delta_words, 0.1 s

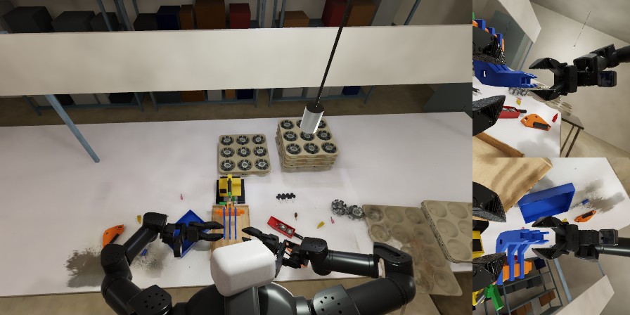R 34 1044 408, -87 22 45, -2 -91 42, 44. L -65 1055 427, 100 0 1, 1 91 -41, 43. Camera 1258, 0 77 64, 100 0 0

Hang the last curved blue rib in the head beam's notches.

R right 0 open 1 L left 8 tipaway 0 open 1
